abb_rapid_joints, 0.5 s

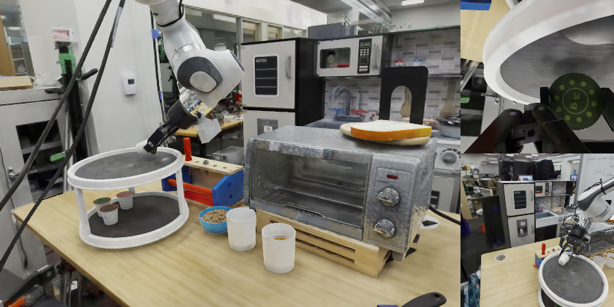R joints -10 35 18 -103 44 116 -132, 576 234 217, -24 72 -65, -94 -33 -1, 49. Camera -31 -427 433, 81 52 -28, 53 -85 -5
MoveAbsJ [-9.7,34.7,17.9,-102.9,43.7,115.9,-132.0], vmax, fine, tool0;
g_MoveTo 49.3;

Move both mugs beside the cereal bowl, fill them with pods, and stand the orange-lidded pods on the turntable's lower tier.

MoveAbsJ [-5.4,13.4,13.1,-115.8,22.6,123.4,-124.5], vmax, fine, tool0;
g_MoveTo 31.2;
